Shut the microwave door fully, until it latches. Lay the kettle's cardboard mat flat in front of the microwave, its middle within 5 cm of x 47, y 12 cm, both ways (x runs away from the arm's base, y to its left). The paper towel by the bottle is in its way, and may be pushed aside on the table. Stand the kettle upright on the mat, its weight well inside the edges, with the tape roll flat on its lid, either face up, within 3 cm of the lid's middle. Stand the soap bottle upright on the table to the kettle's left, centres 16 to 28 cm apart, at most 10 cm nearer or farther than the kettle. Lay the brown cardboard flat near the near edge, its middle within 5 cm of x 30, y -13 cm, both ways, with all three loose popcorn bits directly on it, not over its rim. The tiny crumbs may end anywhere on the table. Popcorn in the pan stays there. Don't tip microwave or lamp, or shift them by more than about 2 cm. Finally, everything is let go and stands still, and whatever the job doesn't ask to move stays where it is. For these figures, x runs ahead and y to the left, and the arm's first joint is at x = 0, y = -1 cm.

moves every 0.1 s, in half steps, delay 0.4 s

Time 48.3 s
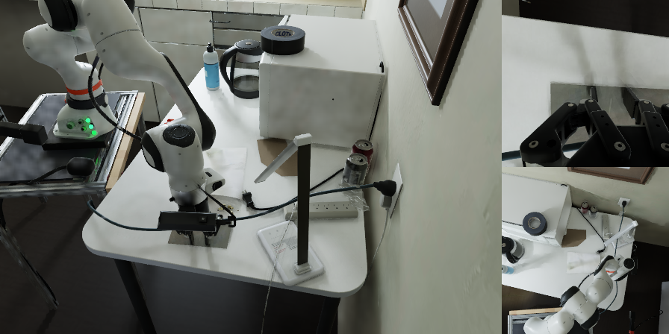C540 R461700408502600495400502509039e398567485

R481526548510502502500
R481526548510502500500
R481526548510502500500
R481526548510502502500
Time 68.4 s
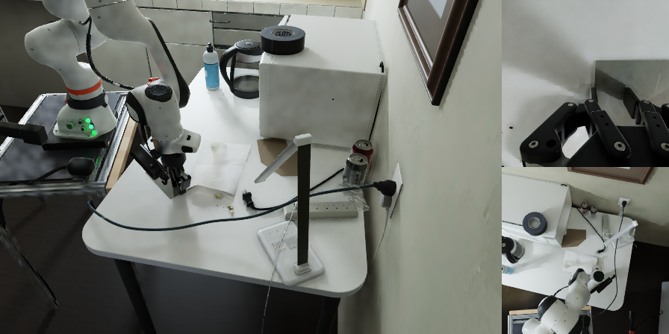C540 R439700461499600503438497578039e389543505

R447510565500518504500
R449510565500518504500
R449510565500520504500
R451510565500520504500
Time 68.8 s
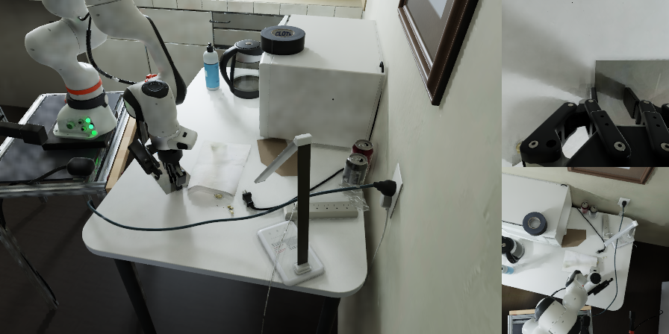C540 R436700466499600503444497583039e388541508

R451510565500520504500
R453510565500520504500
R455508566500520504500
R457508568500518504500
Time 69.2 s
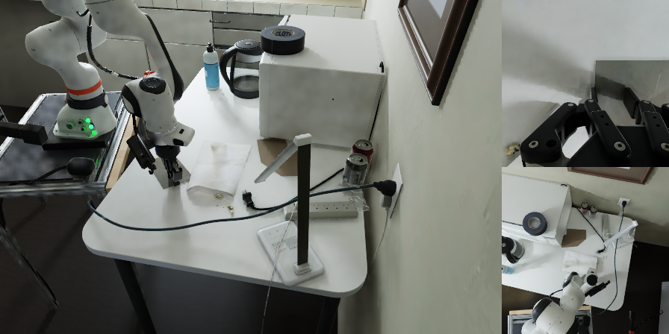C540 R433700471499600504450496586039e387540510

R459508568500518502500
R461508568500518502500
R463508568500520502500
R465508568500520504500
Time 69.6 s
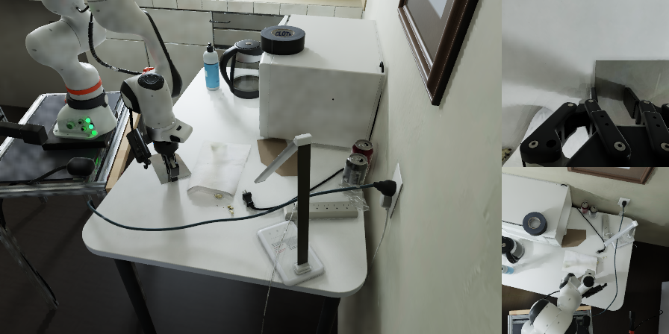C540 R431700476499600504457496590039e386539512

R469508570500520504500
R471508570500518504500
R471508568500518504500
R473506556498514502500
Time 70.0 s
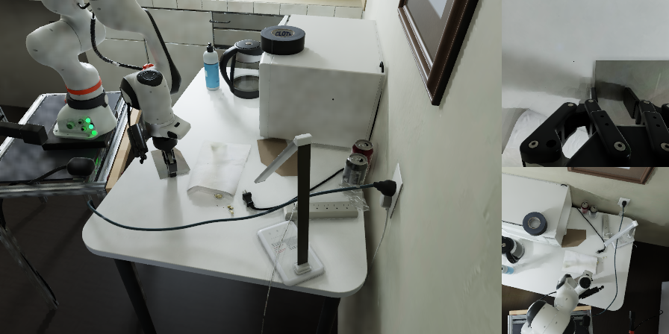C540 R430700482499600504463496593039e386538514

R473506552498512502500
R473506548498512502500
R475506548500512502500
R475506546500512504500
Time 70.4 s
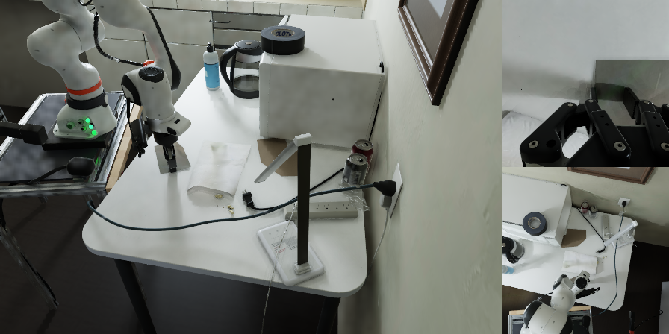C540 R429700488499600504470496595039e386537517

R476506544500512504500
R476506544500512504500
R476506540500510502500
R476506534498508502500
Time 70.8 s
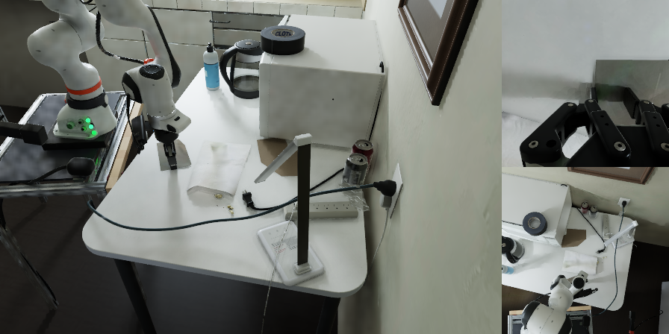C540 R429700491500600504474496597039e386536518

R474506530498506502500
R474506526
R474506524
R474506524
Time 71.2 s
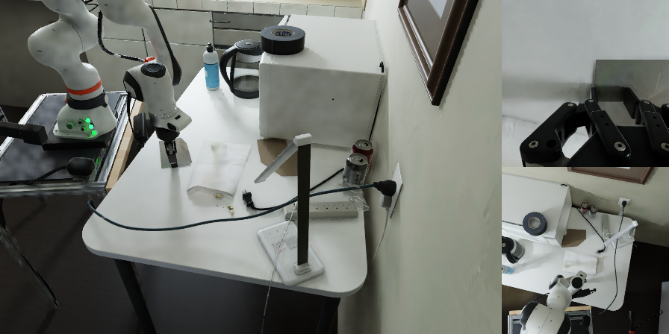C540 R430700494500600505478495597039e386536519

R474506524
R474506524
R474506524
R486472512500502502500
R500440500500500500500
R528414470500518500500
R557394441498536498500
R587412407498556498500
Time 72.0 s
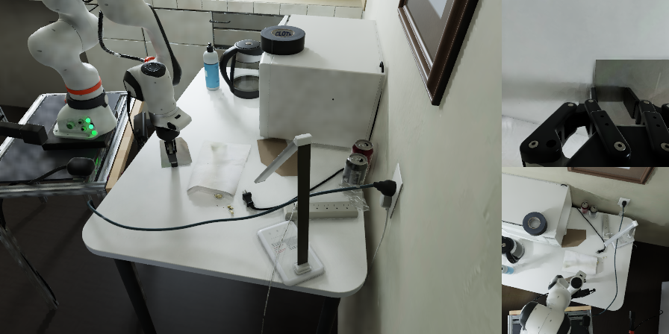C540 R430700494500600504478496597039e386536520

R603438387496568500500
R613466377496574502500
R619490371496576506500
R623506367496578506500
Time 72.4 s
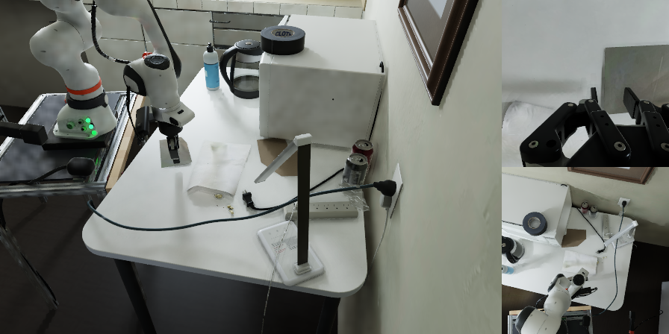C540 R435691489499600504486496599039e381533522

R626512363496578508500
R630516361498580506500
R632514361498580506500
R613530381498568506500
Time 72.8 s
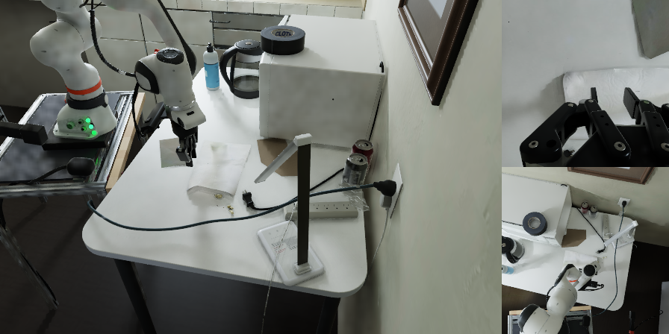C540 R451682471502600503522496598039e384535520

R595546401496554506500
R561544437496536504500
R534534462498522504500
R514518480498514502500
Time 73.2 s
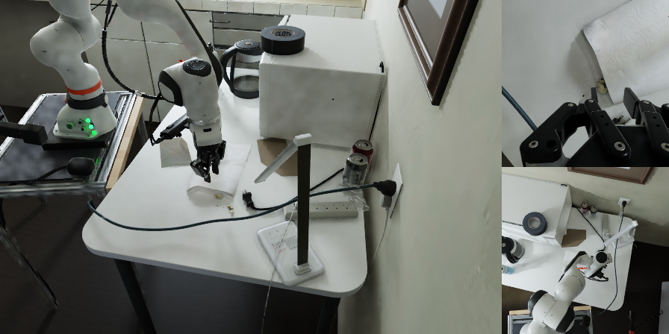C540 R469682452502600502557497582039e397545515

R504502486498510502500
R500494490498508500500
R498492492500506500500
R498494494500506502500
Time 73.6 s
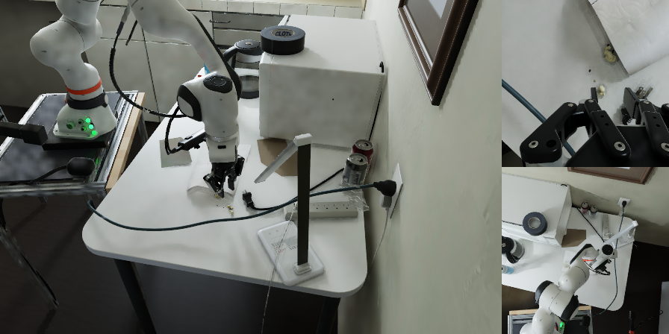C540 R478688444500600501569499572039e407554511

R496494494500506502500
R496496494498506500500
R496496492498506500500
R496498494498506500500
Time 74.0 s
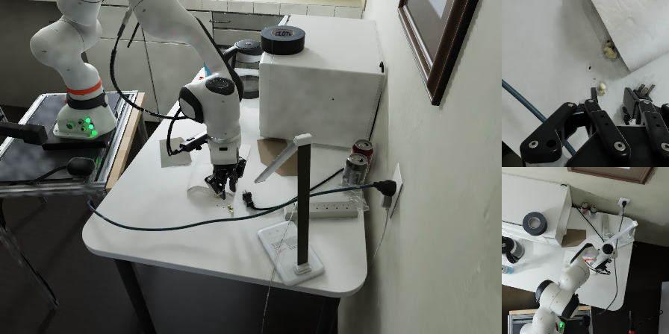C540 R479689443500600501570499572039e408556511

R496496494498506500500
R496496494498506500500
R496498494498506500500
R496496494498506500500
R496496494498506500500
R496496494498506500500
R496496494498506500500
R496496494498506500500
R496498494
R498498498
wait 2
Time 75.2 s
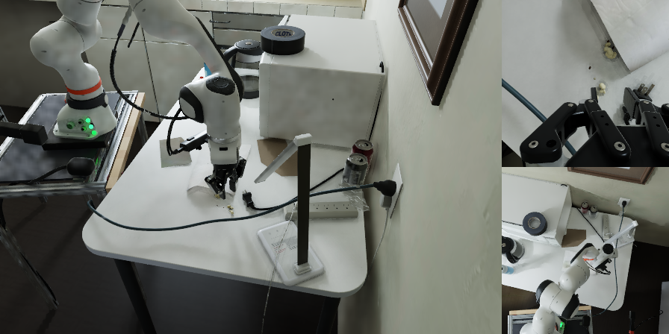C540 R478688443500600501570499571039e408556511

hold
R504512500500506500500
R504526500500512500500
R506546496500518500500
R508560492498522502500
R510556490496518500500
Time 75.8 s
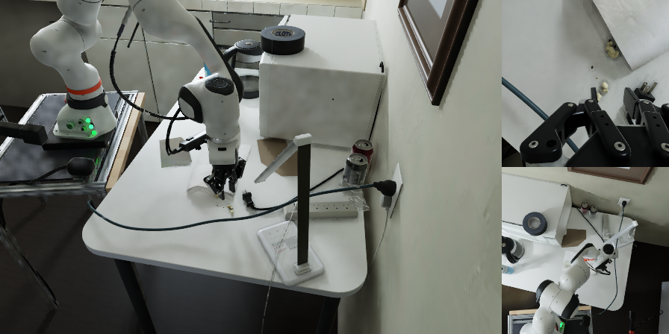C540 R478688442500600501572499570039e408556511

R512548488496510500500
R512536490496504500500
R510528490
R510518490
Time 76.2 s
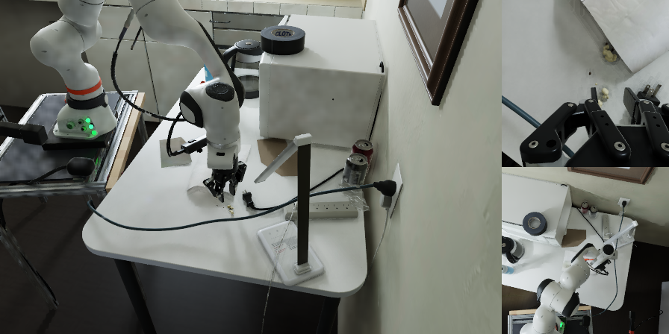C540 R478693443500600502578499563039e410558510

R510512492
R508506492
R508504494
R506504494
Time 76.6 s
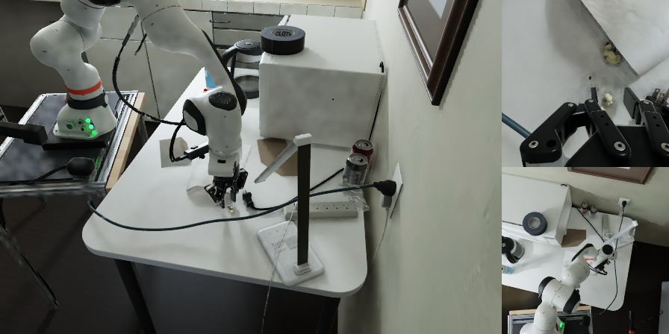C540 R478698442499600502579500561039e413562510

R506506494
R506506494
R506506494
R506506494
R506506494
R504506496
R504504498
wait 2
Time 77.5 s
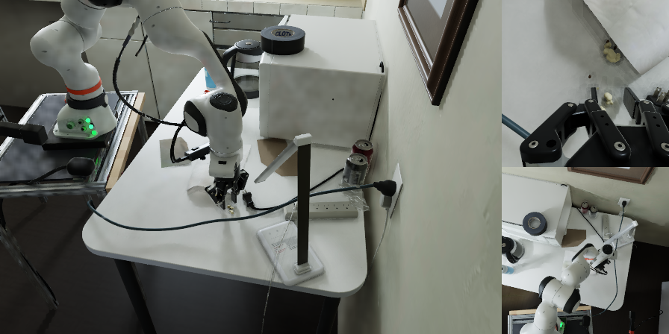C540 R479699442499600501579500561039e413562510

hold
hold
R504504498500500498460
R504510496500500498460
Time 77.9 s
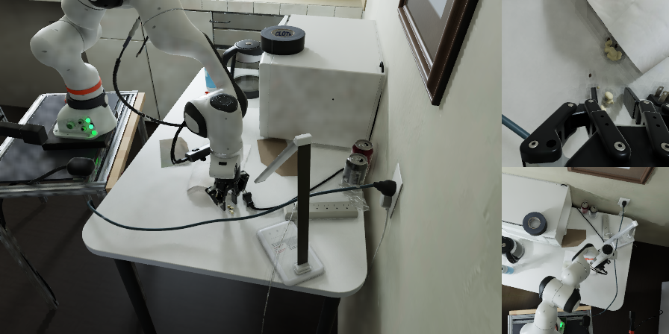C540 R479699441499600501579500561039e413563510

R504510496500500500464
R504508498502500500474
R502504498502500500484
R500504500502500500493
R498474502502500500493
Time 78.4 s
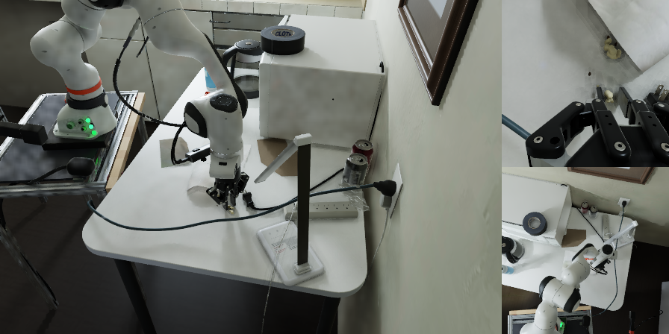C540 R479700441500600500580500560021e414563510

R498446502502500500493
R476422532502498502493
R449406563504496504493
R413422609506492508493
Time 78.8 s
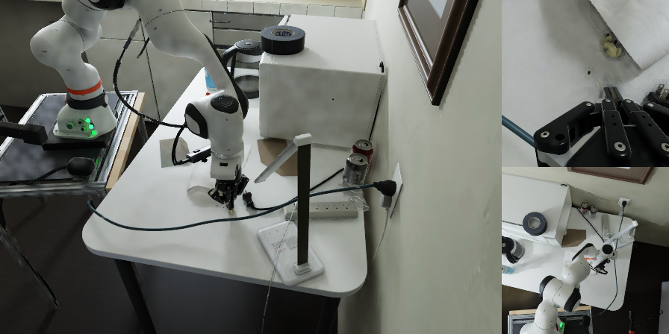C540 R480700441500600500580500561007e414563510

R382444647506490510493
R362466668506488512493
R354478674504486510493
R352482674504486508493
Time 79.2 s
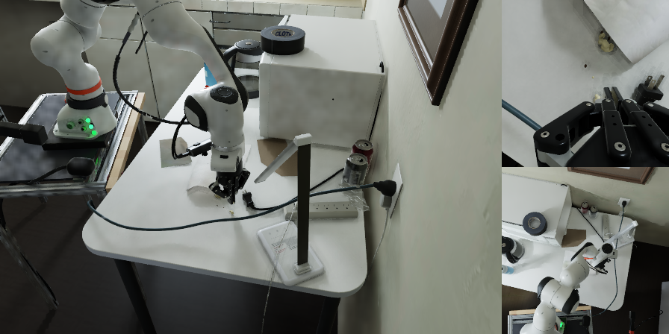C540 R481693442501600499579500561007e411559512

R354482670504486508493
R356480668504486506493
R358478666504486506493
R360480666506486504493
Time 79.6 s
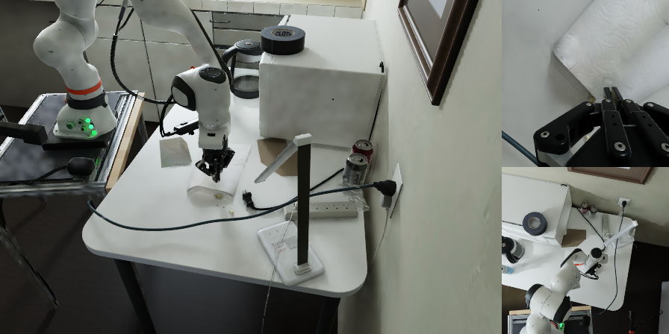C540 R467690463495600501576503565007e403547521

R362480668506486504493
R366482667506486502493
R368482663506486502493
R388500637506488500493
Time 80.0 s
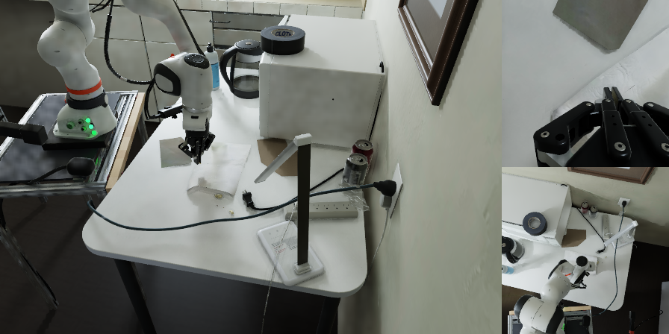C540 R450690485490599502572506569007e392538527

R409518613506490500493
R439532573504494498493
R462540542
R476538522
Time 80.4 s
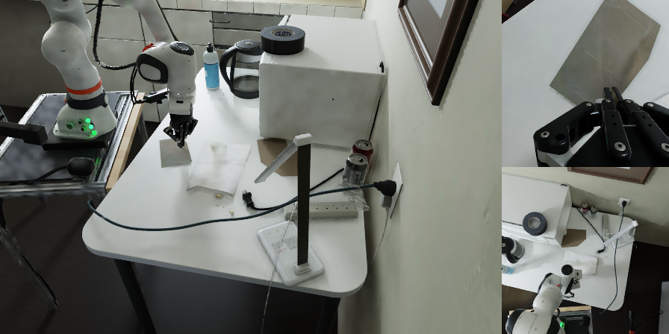C540 R433690507486599502568508573007e380532531

R484536510
R484526506502494502493
R486516504502494502493
R490508502502494502493
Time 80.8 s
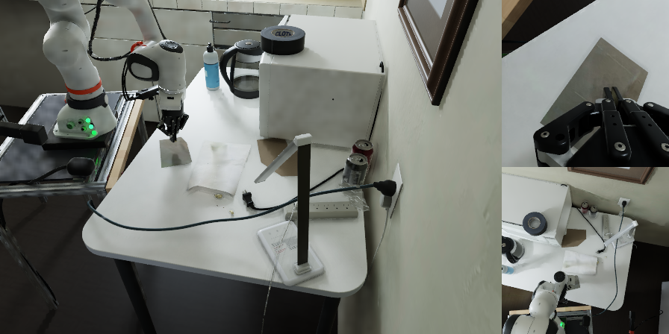C540 R426694518487599504567506574007e378531532

R494502502502494502493
R494502504502494500493
R492502504502494500493
R490502504502494502493
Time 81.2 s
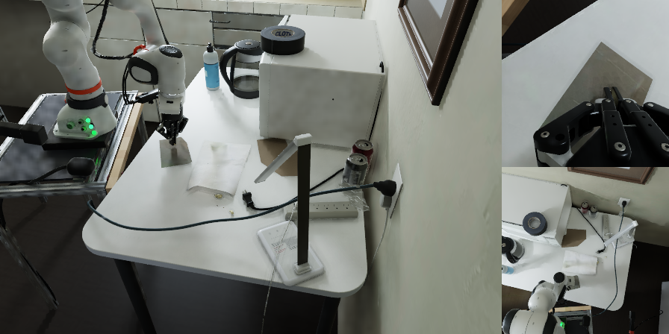C540 R424698519487599504567506574007e383533534

R490502504502494502493
R490502504502494502493
R490502504502494502493
R490502504502494502493
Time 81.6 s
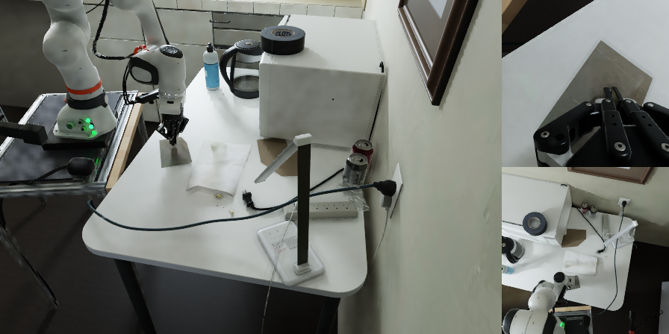C540 R425698518487599504567506574007e383533534

R490502504502494502493
R490502504
R492500502
R492500502
R494498502
R494498502
R494498504
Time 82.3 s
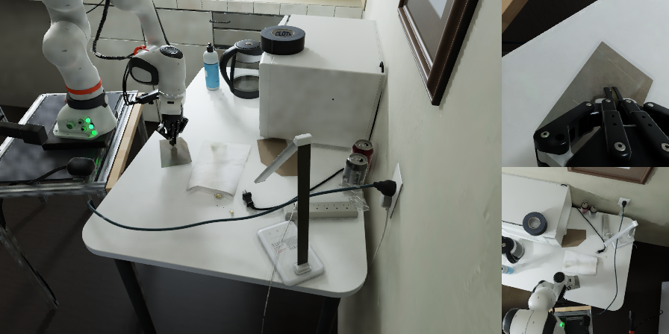C540 R424698519487599504566506575007e384533534

R494498504
R496498502500500500535
R498500500500500500535
R500470496500500500533
R502442494500500500523
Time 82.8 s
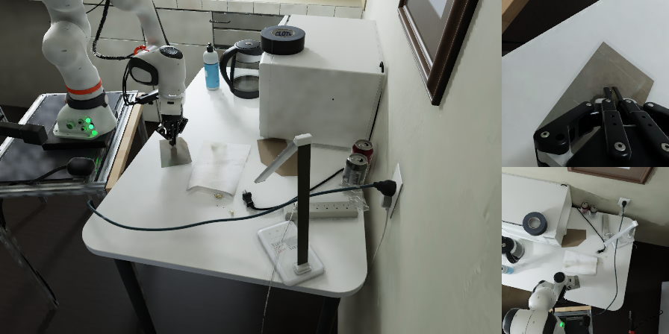C540 R424698518486599504565506576007e384533534

R526424458500498498514
R553410431502496496505
R579426397502494492500
R593448371502490492500
